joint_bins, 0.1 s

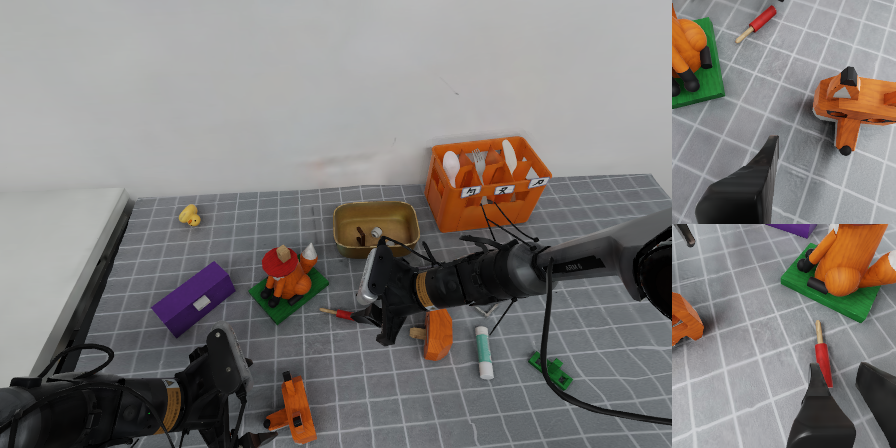R joints 34 119 -55 -75 -28 39, 319 17 49, 19 68 -71, 96 -27 0, 30. L joints -2 81 -9 92 -31 -41, 173 173 67, 25 -53 -81, -90 -43 0, 98. Camera 11 42 616, 66 2 -75, -1 -100 -3

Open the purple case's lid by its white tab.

127 126 130 126 127 129 78 141 132 129 125 128 140 254
